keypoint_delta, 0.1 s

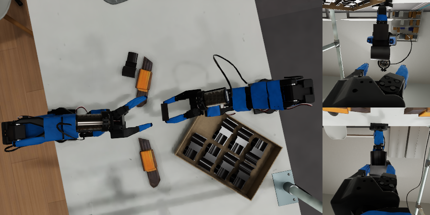R 15 564 3, -99 13 -11, 11 2 -99, 39. L -37 526 -15, 100 -1 8, -8 1 100, 57. Camera 710, -1 100 2, 100 1 0

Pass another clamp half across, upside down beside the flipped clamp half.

R498497502502497479498496521 L500503499501499503501500494
